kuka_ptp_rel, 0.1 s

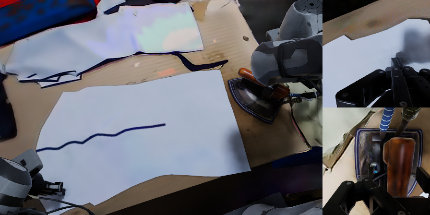R joints 3 5 -29 -147 -10 146 -52, 384 -454 93, -12 -8 -99, -59 81 0, 66. L joints -25 9 37 -158 -38 145 67, 305 290 24, -17 -31 -94, 30 89 -34, 0. Camera 135 23 857, 37 -13 -92, -34 -94 0

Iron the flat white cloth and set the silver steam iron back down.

R: GRIP(61.5)
